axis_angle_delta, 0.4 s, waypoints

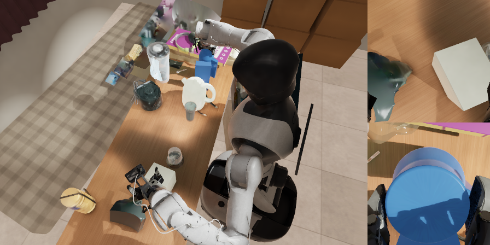R 443 -417 239, 10 -47 -88, -98 -21 0, 83. L 355 449 278, 73 -30 -61, -38 -93 0, 120. Camera 89 596 1165, 23 -45 -86, -89 -45 0

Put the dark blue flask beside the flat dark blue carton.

right position: 0.0 -0.1 0.1; rotation: -0.92 -0.23 -0.31 0.2; gripper: 11.2
